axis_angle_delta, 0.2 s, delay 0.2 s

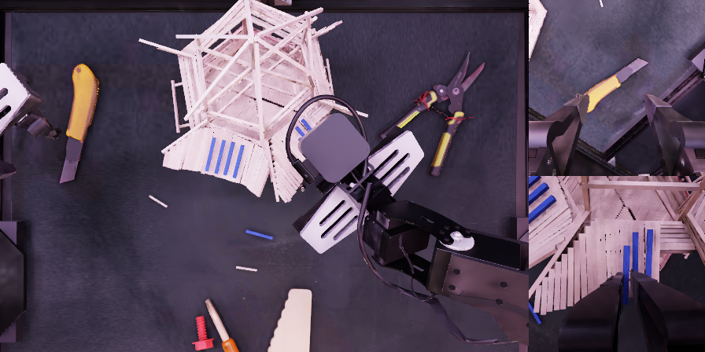R 181 -63 172, 46 42 -78, 69 -72 2, 2. L 188 273 196, -1 -2 -100, -64 77 -1, 56. Camera 146 -8 698, 2 1 -100, -1 -100 -1

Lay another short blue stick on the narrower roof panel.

right position: 0.7 1.1 -0.4; rotation: 0.92 -0.39 -0.01 1.8; gripper: 0.1
left gripper: 5.7
